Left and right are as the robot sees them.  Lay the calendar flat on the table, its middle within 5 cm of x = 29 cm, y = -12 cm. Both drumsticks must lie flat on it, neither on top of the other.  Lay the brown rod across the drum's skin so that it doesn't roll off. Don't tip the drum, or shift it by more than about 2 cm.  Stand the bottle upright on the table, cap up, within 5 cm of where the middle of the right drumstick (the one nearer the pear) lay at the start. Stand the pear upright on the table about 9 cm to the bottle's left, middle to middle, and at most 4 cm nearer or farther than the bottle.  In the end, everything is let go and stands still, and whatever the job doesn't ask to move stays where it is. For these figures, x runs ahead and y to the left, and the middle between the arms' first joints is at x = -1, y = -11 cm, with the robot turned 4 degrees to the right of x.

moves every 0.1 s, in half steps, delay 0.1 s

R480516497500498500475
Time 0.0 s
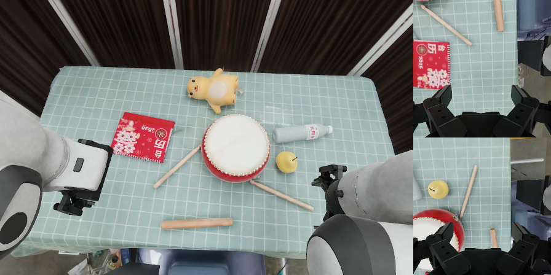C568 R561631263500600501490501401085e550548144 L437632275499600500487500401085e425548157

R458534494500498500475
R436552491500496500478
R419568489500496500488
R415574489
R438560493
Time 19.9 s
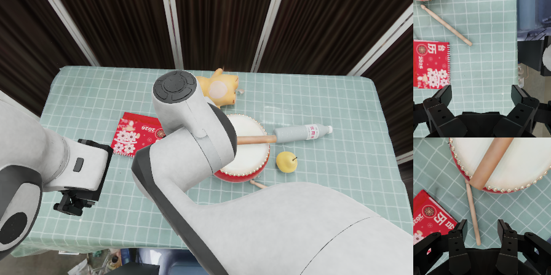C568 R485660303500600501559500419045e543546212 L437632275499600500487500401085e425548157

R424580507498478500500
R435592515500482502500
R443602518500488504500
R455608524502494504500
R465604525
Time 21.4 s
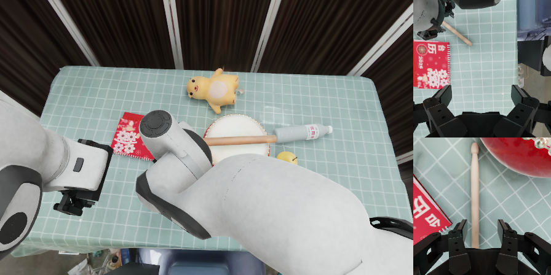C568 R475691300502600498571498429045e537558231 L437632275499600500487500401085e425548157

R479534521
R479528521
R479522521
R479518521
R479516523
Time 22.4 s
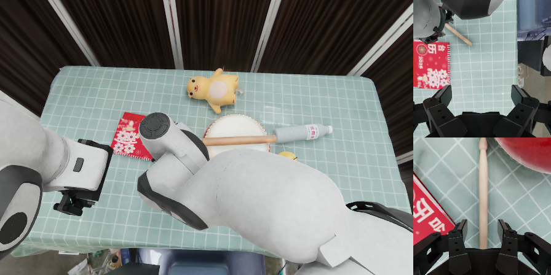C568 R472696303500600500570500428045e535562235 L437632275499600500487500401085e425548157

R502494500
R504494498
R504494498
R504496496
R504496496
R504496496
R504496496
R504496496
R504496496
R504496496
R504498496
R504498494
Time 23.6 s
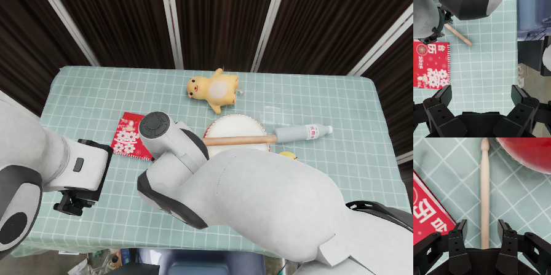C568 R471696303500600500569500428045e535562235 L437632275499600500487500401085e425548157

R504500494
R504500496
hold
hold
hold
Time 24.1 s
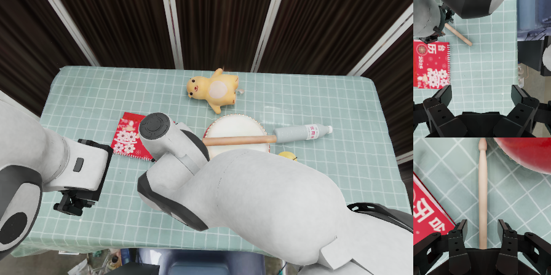C568 R472696302500600500570500428045e535562234 L437632275499600500487500401085e425548157

R502516500
R502528500
R502532500
R498538502
R492540504
R490540504
R488534504
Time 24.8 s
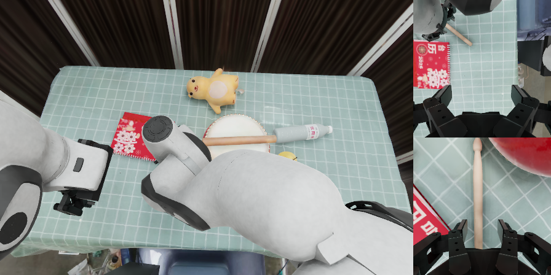C568 R474699301501600500570499429045e535562235 L437632275499600500487500401085e425548157

R488532506
R488532506
R488534508
R486536509
R486532509
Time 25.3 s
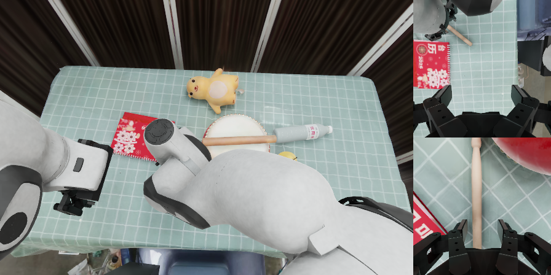C568 R474702301501600500570499429045e534564236 L437632275499600500487500401085e425548157

R486526509
R486520511
R486516511
R487516513
R487516513
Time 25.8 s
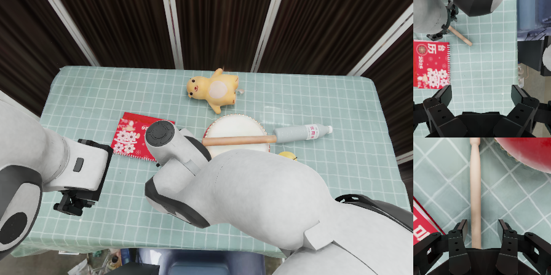C568 R474704301501600500570499429045e534565237 L437632275499600500487500401085e425548157

R486514511500500502460
R488512510500500502460
R492508508500500502460
R496504506500500500468
R500500504500500500478
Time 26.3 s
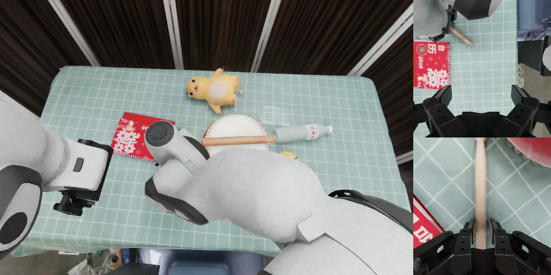C568 R472706302500600500570500428018e533566239 L437632275499600500487500401085e425548157

R500498500500500500485
R502498498500500500485
R502498498500500500485
R502498498
R502498498
R502498498
R502498498
R502498498
R502498498
R502498498
R502498498
R502498498
R502498498
R502498498
R502498498
R502498498
R502498498
R502498498
R502498498
R502498498
R502498498
R502498498
R502498498
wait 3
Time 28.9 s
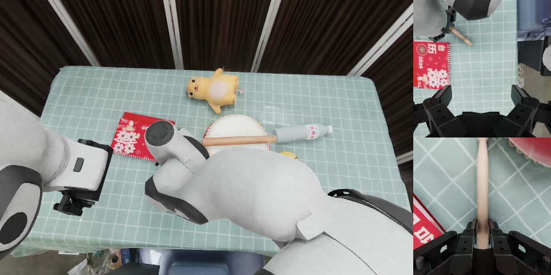C568 R472706302500600500570500428015e533567239 L437632275499600500487500401085e425547157

hold
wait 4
R487480485 L483510523500500500460
R477460469500504500490 L466518543500500500460
R472450447 L451530566500500500460
R473448429498508498490 L439536583500502500464
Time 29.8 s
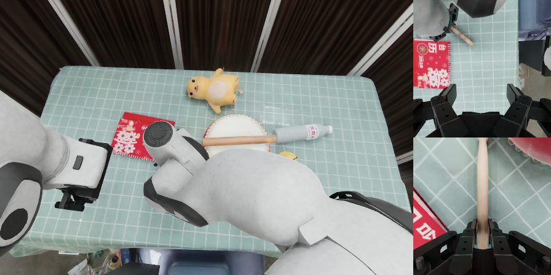C568 R471704301499600501570501428015e533565237 L435633277500600500488500401068e425546159

R481450417498508498490 L438542589500502500473
R489462430498508498490 L451534574498502502482
R497470424498508498490 L457538574498502502492
R503476418498508498490 L461540580
R502480408498510498490 L459546586
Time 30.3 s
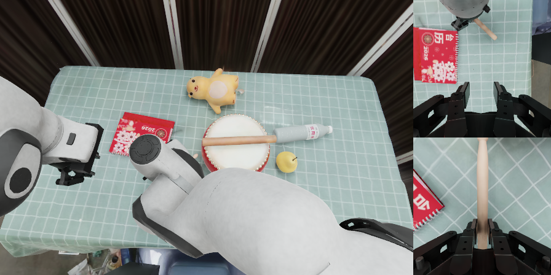C568 R467696289500600501567501426015e533558229 L427640288500600499489499401036e426541174

R501484422498508500490 L463540574
R513482425500514500490 L469548573
R529480429500518500490 L475552577
R543478424500524500490 L477560583
R537480436500520502490 L481550571
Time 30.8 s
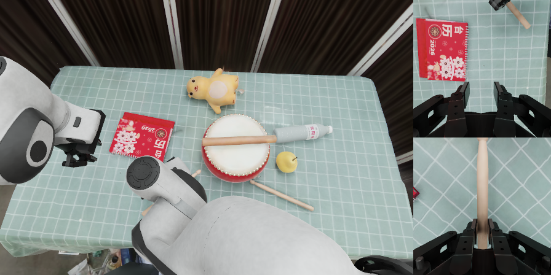C568 R470694275501600500561500421015e534552221 L423648300500600499489499401036e426539190

R548480450500524502490 L489556573
R557480464500528502490 L497562574
R569482471500532502490 L503568578
R557484480500526502490 L505558566
R559484484502526500490 L515562565
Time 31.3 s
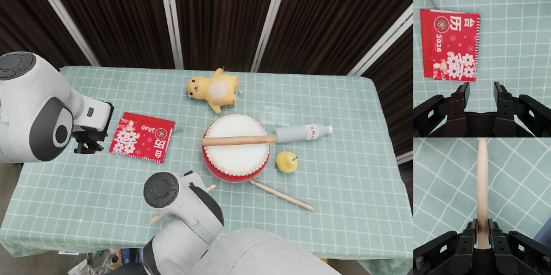C568 R482692267501600499547499412015e537546211 L422660312498600499488499401036e428540208

R560484488502528500490 L523566567
R568484491502532502490 L529572571
R554488494500526502490 L527560561
R562488497500526502490 L530564559
R568488499502528502490 L533568561
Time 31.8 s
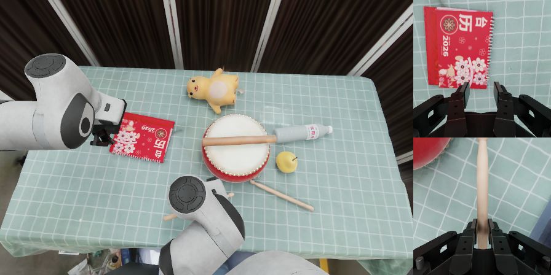C568 R493690265501600499532499405015e541543204 L425670320498600499487498401036e429544221

R578488501502530502490 L539574564
R564488501502524502490 L532562557
R566488501502522502490 L534568557
R570488501500520502490 L534572557
R580488503500522502490 L536580559
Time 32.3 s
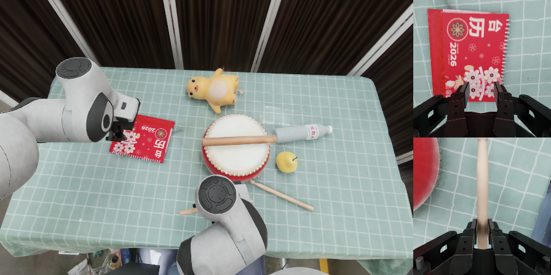C568 R507689265501600500515500401015e543541198 L430681327499600498486498401036e432549233

R566490503500516502490 L530568551
R568490503500512502490 L526566543
R572492503500512502490 L520560537
R582492503500512502490 L519560535504496496500
R564494503500508502490 L515546529504496496500
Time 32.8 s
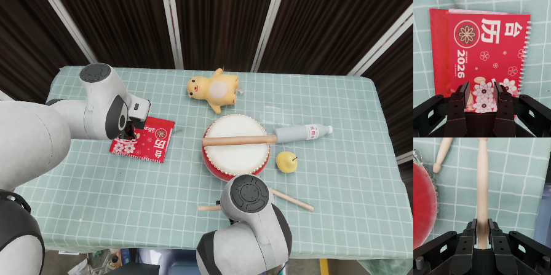C568 R523688265501600499502499400015e546540193 L434694333499600498486498401036e434556244

R566494503502504502490 L513530523
R568494505502502502490 L509516520
R580494505500502502490 L507506516
R564496505 L507502514
R568496507 L504502510
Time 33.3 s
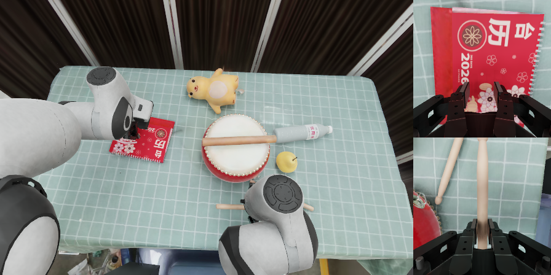C568 R536687265501600500497500400015e549539190 L435698335499600499486499401036e434559247

R566496507 L502504506
R566498507 L500504502
R562498505
R544498506
R536498507
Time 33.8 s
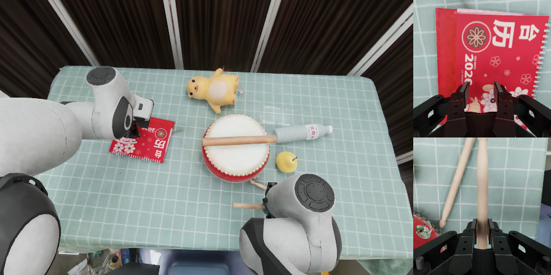C568 R550687266500600499495499400015e551539189 L436698336500600500487500401036e434560248

R530498507
R528498507
R526498507
R524498507
R522498507
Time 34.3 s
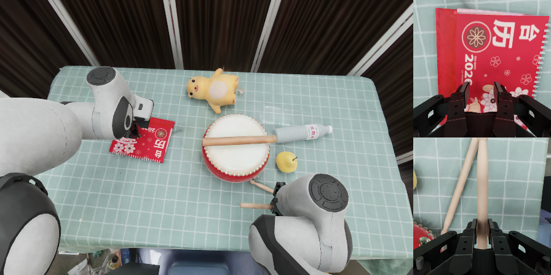C568 R555687266500600499495499400015e552539189 L436698336500600500487500401036e434560248

R520498507
R520498507
R514498507
R510498508
R504498508
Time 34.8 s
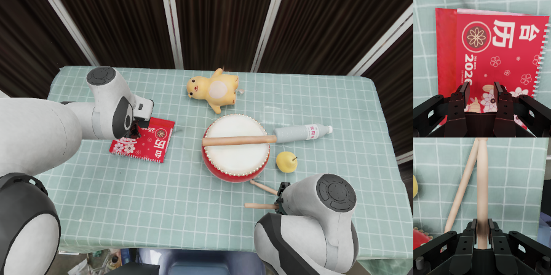C568 R558687266500600499496500400015e553539189 L436698336500600500487500401036e434560248

R502498508
R502498508
R502498508
R500498508
R500500506
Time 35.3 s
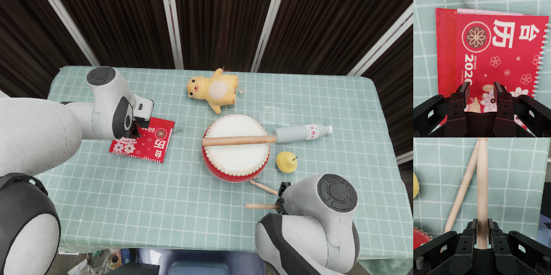C568 R558687266501600500498500400015e553539189 L436698336500600500487500401036e434560248

R498500504
hold
hold
hold
hold
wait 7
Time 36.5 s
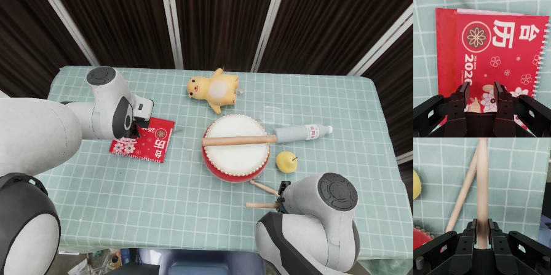C568 R558687267501600500498500400015e553539190 L436698336500600500487500401036e434560248

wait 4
L500504500
L500510500
L500512500
L500518500
L500524500
L500526500
L500530500
L500532502
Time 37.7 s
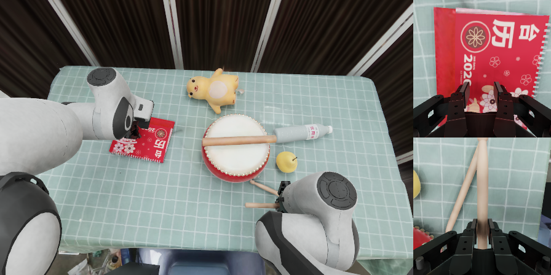C568 R558687267501600499498499400015e553539190 L436699336500600499487499401036e434560248

L500530502
L500530504
L500532504
L500528504
L502530506
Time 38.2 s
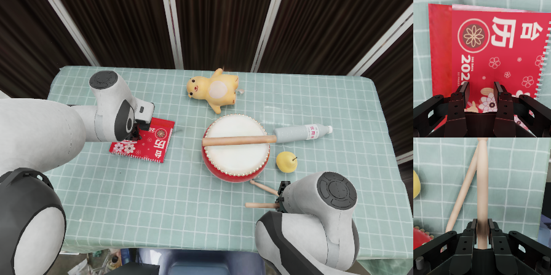C568 R558687267501600499498499400015e553539190 L436702335500600499487499401036e434561250

L502532506
L502530506
L502524506
L500500500
hold
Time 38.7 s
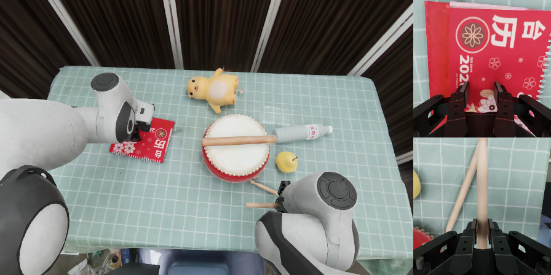C568 R558687267501600499498499400015e553539190 L436704335500600500487500401036e434562250

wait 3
L500506500
L500514500
L505516482
L509520464500498500500
L515522433
L524522405496496500500
L522524407494496500500
L528526393492494500500
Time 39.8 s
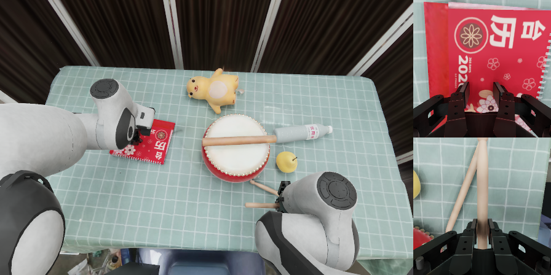C568 R558687267501600499498499400015e553539190 L437704332500600503488503401036e434560248

L527524383492494500500
L524526393492494500500
L525528383492494500500
L527528377492494500500
L523532389492496500500
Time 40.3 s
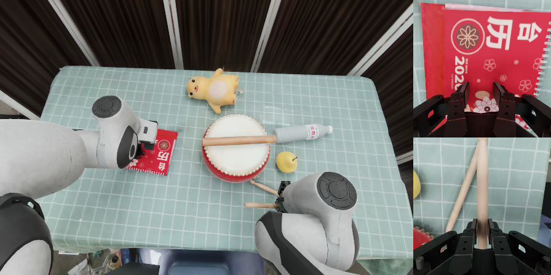C568 R558687267501600499498499400015e553539190 L440704319500600503490503401036e436556243

L525530381490496500500
L529530375490494500500
L525528387490494500500
L531530379490494500500
L535530372490494500500
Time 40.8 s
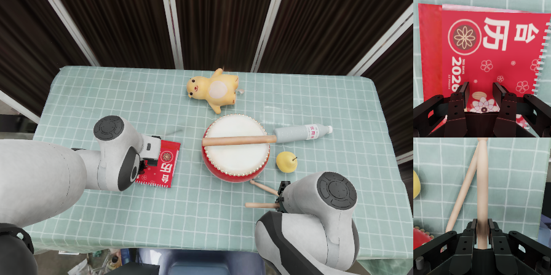C568 R558687267501600499498499400015e553539190 L444704305501600504493504400036e437551236

L531530387490496502500
L537530380488496502500
L543530376488494502500
L536530390488496502500
L541530384488494502500
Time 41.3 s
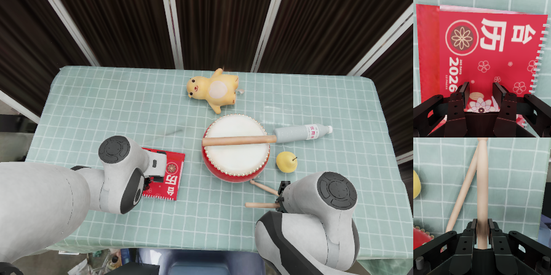C568 R558687267501600500498500400015e553539190 L450704294501600504496505400036e439549231

L547526382488494502500
L544526394488494502500
L552526392488496502500
L558526392490494502500
L550526404490496502500
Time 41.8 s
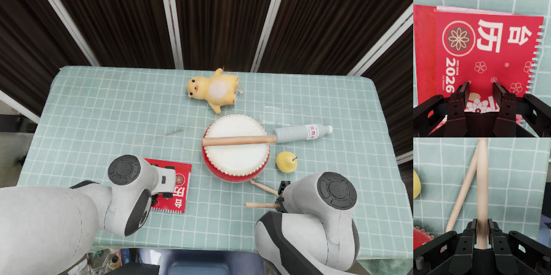C568 R558687267501600500498500400015e553539190 L457704282501600504499504400036e441546226

L560526403490496502500
L570524405490494504500
L561522415490496504500
L571520419492496504500
L575520425492496504500
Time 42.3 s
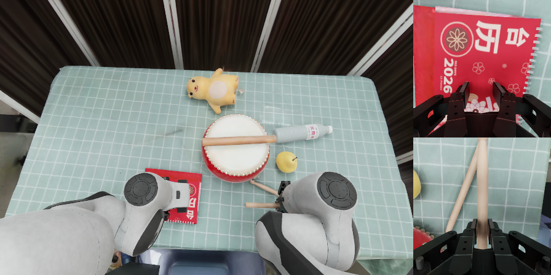C568 R558687267501600500498500400015e553539190 L469704270502600503502503400036e445545221

L561520435492496504500
L570520441492496504500
L574522447492494504500
L566522455492494504500
L569526463492496506500
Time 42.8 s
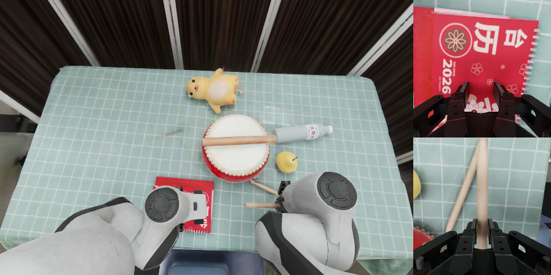C568 R558687267501600500498500400015e553539190 L480704263502600503505503400036e449545218

L565526473492496506500
L561530479494496506500
L555530486494496506500
L542532490494498506500
L536530493494498506500
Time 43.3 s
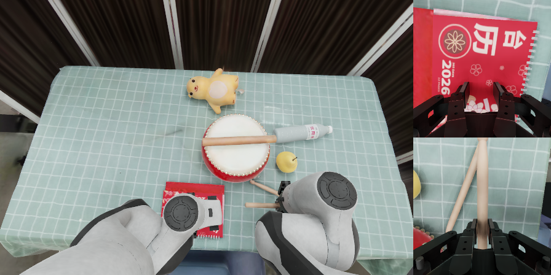C568 R558687267501600500498500400015e553539190 L490704260503600502507502400036e452546217

L532528493494498506500
L534526493494498506500
L536526493494500506500
L538528492494500506500
L536528495494500506500
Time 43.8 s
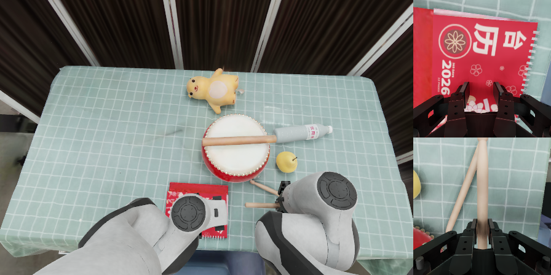C568 R558687267501600500498500400015e553539190 L493704259503600502508502400036e454546217

L530528495494498506500
L524528495496500506500
L520528495496500506500
L518528495496500506500
L516528495496500506500
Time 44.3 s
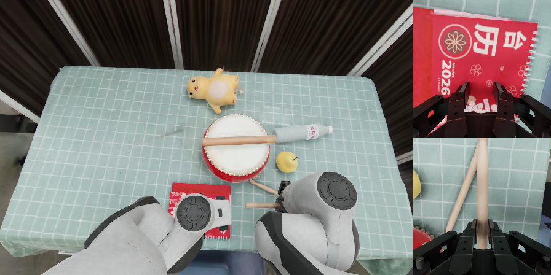C568 R558687267501600500498500400015e553539190 L495704259503600502508501400036e454546216

L516528495496500506500
L516528495496500506500
L500500500500500500500
hold
L500498500
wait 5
L498474500
L496446500
R482502497502502500490 L480424503498500502540
R464502493 L462408504498500502540
R450502490 L448402504500500502540
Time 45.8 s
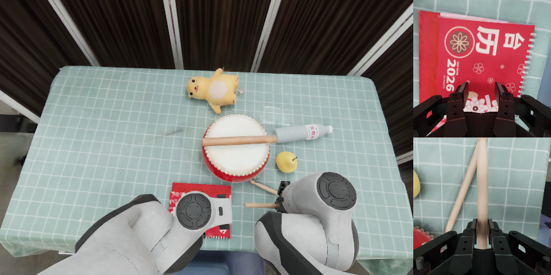C568 R557687266500600499498499400015e553539190 L495699260502600501508501400043e450544213

R429504489 L426420505500500502537
R415504485 L410438506500498502528
R407504486 L396454508500498502519
R432502491 L420472503500502502511
R432504495 L420476505
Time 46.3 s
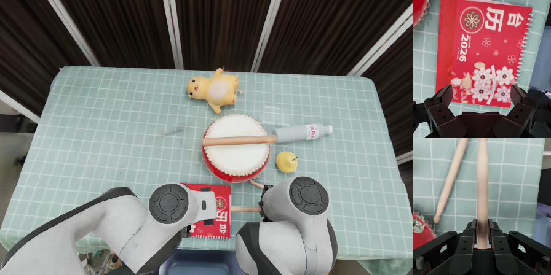C568 R544688263500600498498498400015e550539189 L483687262502600501510501401084e434540203

R428504499 L416476507
R414506500 L404476512
R430506503 L424478511
R424506509 L420476511
R419508519504504502490 L418476511
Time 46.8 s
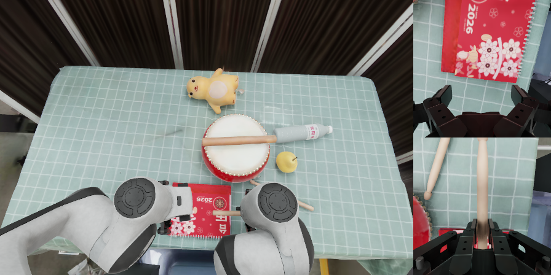C568 R531688260501600498498498400015e548539188 L469685264502600501510501401085e426539197

R405510524 L406474514498504502500
R421512523 L424478509
R417516529 L422478511
R413520536 L418476509
R402520544 L404476512
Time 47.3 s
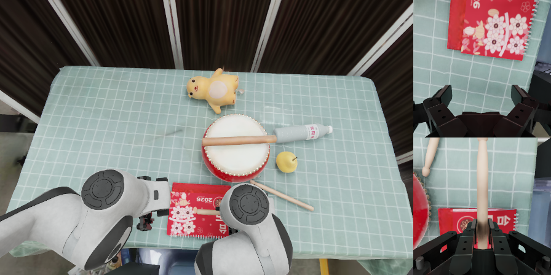C568 R518687261501600500496500400015e545540190 L456682267502600500510500401085e420539191

R419520537 L424480509
R416524539 L420478509
R414528544 L418478509
R404530548 L404476512
R422528541 L424480509
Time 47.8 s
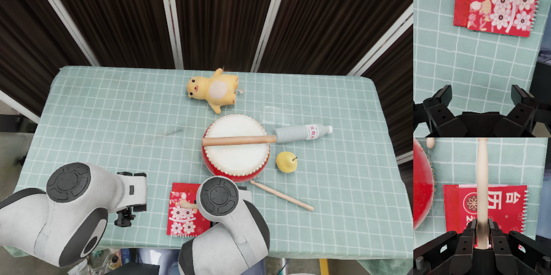C568 R504688267501600502496502400015e543542199 L440679270502600500510500401085e416540185

R431536535 L420478511498504504500
R443544530 L417476515498504504500
R447548530 L409476518498504504500
R455544528 L419478517
R465542525 L427480515
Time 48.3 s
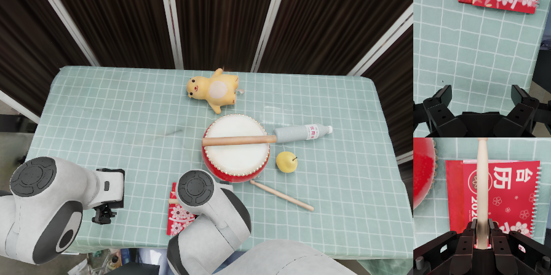C568 R495692269501600501496501400015e541544208 L429677271502600500510500401085e414541181

R477538523 L436482513498504504500e483506487
R483534521 L440482512498504504500e484506491
R485530521 L446484510498504504500
R485526519 L458484510498504504500
R483528519 L468488507498506504500
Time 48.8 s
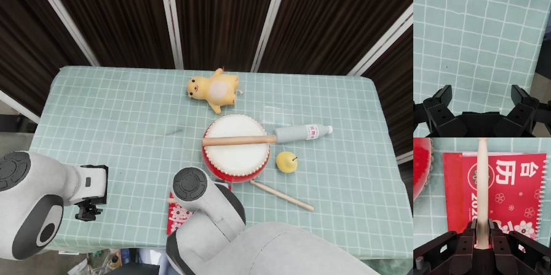C568 R494696270502600499496499400015e540547213 L420675273502600500510500401085e413542179

R483530519 L476490505498504504500
R483532519 L478492503
R483534519 L480492503
R483536519502500506490 L480492503
R483534519502500506490 L480492503
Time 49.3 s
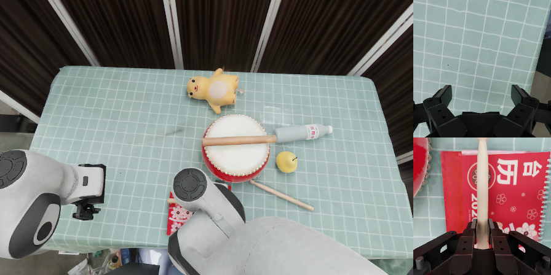C568 R494698270502600499496499400015e539548215 L419675273501600500510500400085e413542179

R483528517 L482492503
R483522517 L488494502
R483518517 L496496500
R483516519
R483516519
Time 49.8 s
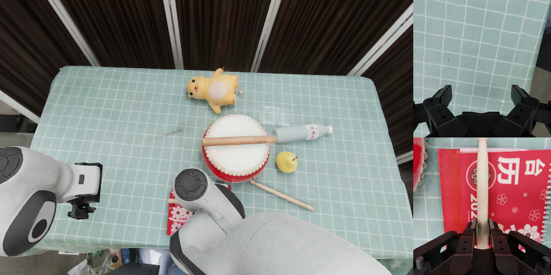C568 R493700270502600499495499400015e539549217 L416674274500600499509499400085e412542179

R487514515
R490512510500500502521
R494508504500500502521
R498502502500500500521
R502498500500500500512
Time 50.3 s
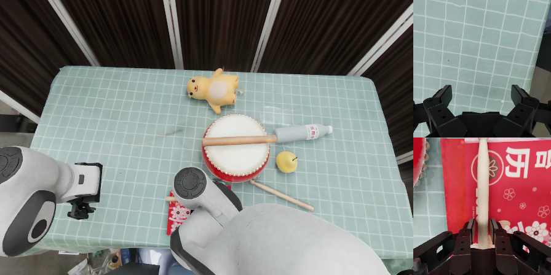C568 R491703273500600500496500400032e538551220 L416673274500600499509500400085e412542179

R504496500
R504496500
R504496498
R504496498
R504496498
R504496498
R504496498
R504496498
R504496498
R502496498
R502496498
R502496496
R502498496
R502498496
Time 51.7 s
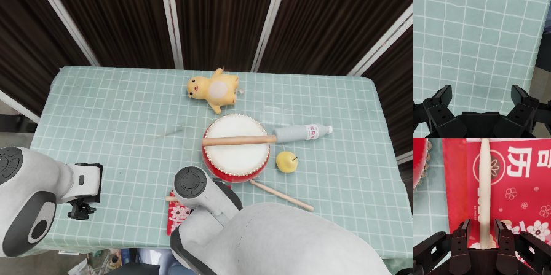C568 R491702273500600500495500400035e538551221 L416674273500600499509499400085e412542179

R502500494
R502500496
hold
hold
R508476496500504500500
R516452493500508500500
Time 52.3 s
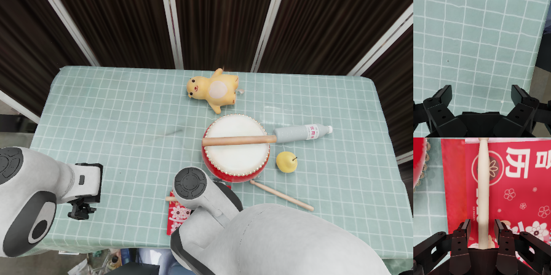C568 R491702272500600500495500400035e538550219 L417673273500600499508499400085e412542179

R539440482500512500509
R563436473502512498509
R579442465502512498507
R588458458502512498500
R592470456502512498500
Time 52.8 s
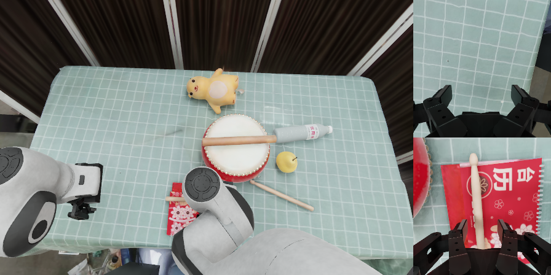C568 R499694270500600499488499401044e542545209 L417673273500600499508499400085e412542179

R594480454502510500500
R594486460502510500500
R595488466502510500500
R595490474504510502500
R596490486504512502500
